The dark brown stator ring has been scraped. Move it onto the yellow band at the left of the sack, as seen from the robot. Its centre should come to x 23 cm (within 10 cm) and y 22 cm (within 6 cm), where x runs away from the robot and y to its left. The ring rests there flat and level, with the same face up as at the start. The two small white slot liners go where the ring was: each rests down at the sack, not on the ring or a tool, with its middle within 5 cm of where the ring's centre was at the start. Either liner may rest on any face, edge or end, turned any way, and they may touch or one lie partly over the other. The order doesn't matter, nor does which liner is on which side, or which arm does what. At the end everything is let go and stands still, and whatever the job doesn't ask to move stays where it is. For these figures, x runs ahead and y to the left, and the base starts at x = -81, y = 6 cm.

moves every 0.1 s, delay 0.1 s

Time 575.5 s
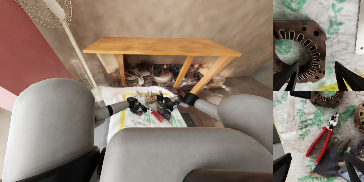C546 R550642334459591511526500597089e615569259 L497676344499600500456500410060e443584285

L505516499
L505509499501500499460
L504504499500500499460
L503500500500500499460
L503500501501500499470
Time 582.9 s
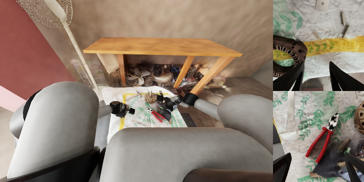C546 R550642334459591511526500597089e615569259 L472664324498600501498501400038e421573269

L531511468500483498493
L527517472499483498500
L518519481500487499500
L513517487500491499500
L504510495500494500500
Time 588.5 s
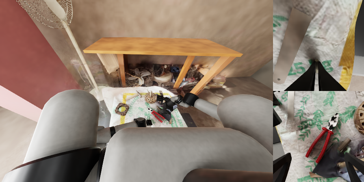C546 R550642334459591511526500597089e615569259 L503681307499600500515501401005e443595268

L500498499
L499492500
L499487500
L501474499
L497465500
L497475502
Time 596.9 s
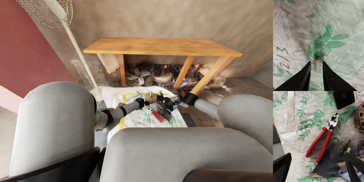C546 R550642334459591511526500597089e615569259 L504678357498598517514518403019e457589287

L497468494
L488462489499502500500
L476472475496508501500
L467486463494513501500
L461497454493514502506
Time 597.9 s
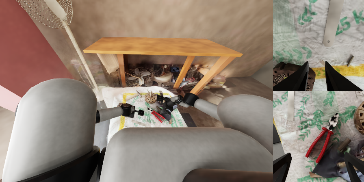C546 R550642334459591511526500597089e615569259 L485666325503600506477506403029e426573276

L467505462496512503500
L473512469497512503500
L483514482498509502500
L488514489498506501500
L492508496499503501500
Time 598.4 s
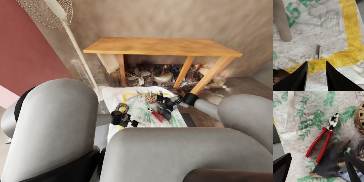C546 R550642334459591511526500597089e615569259 L476671312501600500460501408030e419566270

L496503498
L497500500
L497499500
L498499500
L498499500
L498499500
L497499500
L498502500
L499505499
L500507499
L503507499
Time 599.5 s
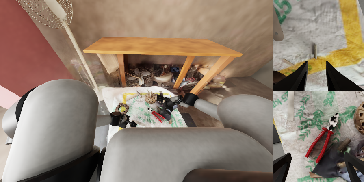C546 R550642334459591511526500597089e615569259 L474674310500600499459499409030e419567270

L505507501
L504506501
L502506500
L502506500
L501507501
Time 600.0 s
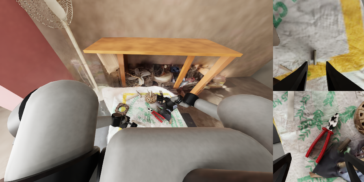C546 R550642334459591511526500597089e615569259 L475677310500600499459499409030e421570270

L501506501
L502505501
L502504501
L502503501
L502503500
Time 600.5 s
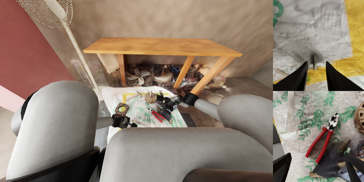C546 R550642334459591511526500597089e615569259 L475680310500600499459499409030e422572270

L501503501
L501503501
L501502501
L502502501
L500500500
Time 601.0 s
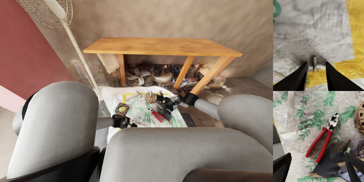C546 R550642334459591511526500597089e615569259 L475681310500600499459499409030e422572270

hold
L500499500
L500498499
L499498499
hold
L500498499500500500476
L500498499500500500476
L500498500500500500488
L500498500
L500498500
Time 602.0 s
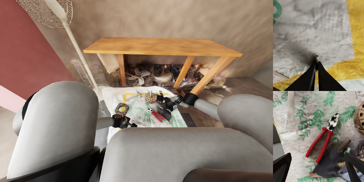C546 R550642334459591511526500597089e615569259 L475681311500600499459499409005e422572270

L500498500
L500492500
L500487500
L498475499
L495466499
L494474502
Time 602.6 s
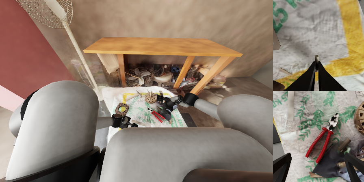C546 R550642334459591511526500597089e615569259 L477673310501600500458501409005e420569270

L494490501
L495500496
L495501495
L495501495
L496500496
L496500496
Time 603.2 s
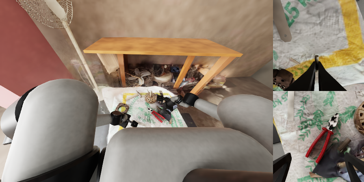C546 R550642334459591511526500597089e615569259 L476670311501600501458502409005e419566270

L496500497
L497501497
L497500497
L497500497
L498500498
L498500497
L504500507500499500500
L511499516501499500500
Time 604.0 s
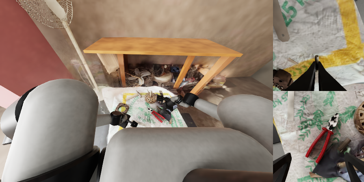C546 R550642334459591511526500597089e615569259 L476670312500600501459501409005e420567271

L518499525502500499500
L527497531504501497500
L524498530504500498500
L523498530503500499500
L524498531503501498500
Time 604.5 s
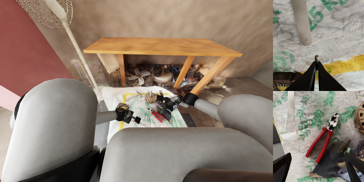C546 R550642334459591511526500597089e615569259 L484671323502600504460505409005e425572275

L525496535505501498500
L516496523503501499500
L517496521503500499500
L519497527503500499500
L524497535504500498500
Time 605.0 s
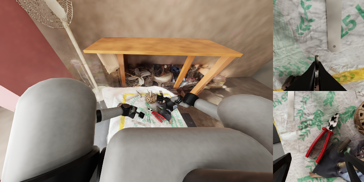C546 R550642334459591511526500597089e615569259 L492671335504599510460510409005e432577280

L526499532504501498500
L522503526503501499500
L517504520502501499500
L513507513
L509509508
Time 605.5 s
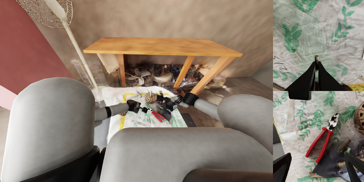C546 R550642334459591511526500597089e615569259 L500673347506599514460515410005e441582284

L506509506
L506508504
L506505504
L505505504
L504505503
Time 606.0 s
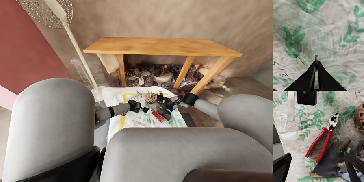C546 R550642334459591511526500597089e615569259 L501678349506599514460515410005e445584285

L504506502
L504506501
L504502502
L504499502
L504498502
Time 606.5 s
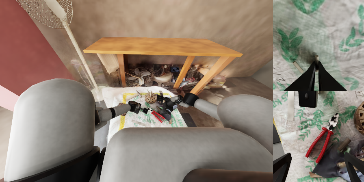C546 R550642334459591511526500597089e615569259 L501680349506599513460515410005e446585285

L504498502
L504498502
L504498503
L504498502
L502498502
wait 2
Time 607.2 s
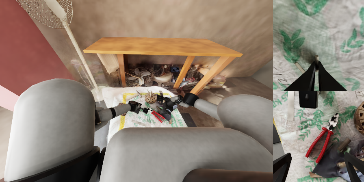C546 R550642334459591511526500597089e615569259 L502680349506599514460515410005e446585285

L501499501501500500515
L501499501501500500515
L501499500501500500510
hold
hold
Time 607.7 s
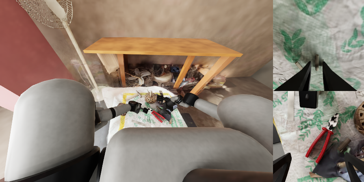C546 R550642334459591511526500597089e615569259 L502680349506599515459516410019e446585285

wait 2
L500489500
L500479501
L499465497
L489458496
L482457492499500501530
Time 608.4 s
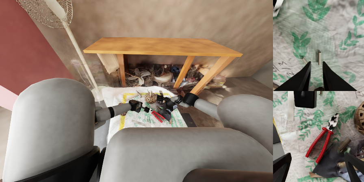C546 R550642334459591511526500597089e615569259 L503669348507598516459518410019e441581284

L479461487499500501530
L479473485498499502529
L482482488498499502514
L491491493498500501507
L494496495
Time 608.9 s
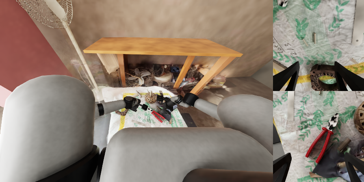C546 R550642334459591511526500597089e615569259 L497657344507598517460518410060e431573283

L498499497
L497499497
L498499497
L498499497
L498499497
L498499497
L498499497
L498498499
L498498499
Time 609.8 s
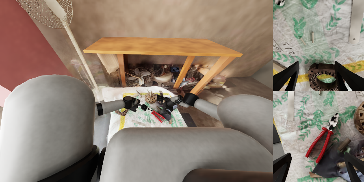C546 R550642334459591511526500597089e615569259 L496657343506599516460517410060e431573283

hold
hold
hold
hold
hold
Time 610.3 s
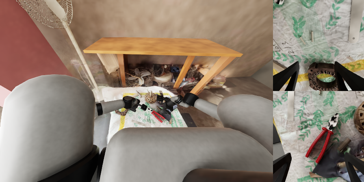C546 R550642334459591511526500597089e615569259 L496657343506599515460517410060e431572283

hold
hold
hold
hold
hold
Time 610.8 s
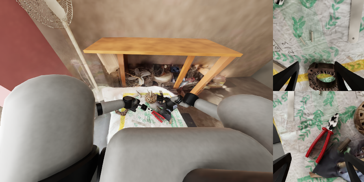C546 R550642334459591511526500597089e615569259 L496657343506599515460517410060e430572283

hold
hold
hold
hold
hold
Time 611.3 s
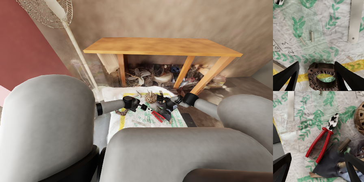C546 R550642334459591511526500597089e615569259 L496657343506599515460517410060e430572283

done
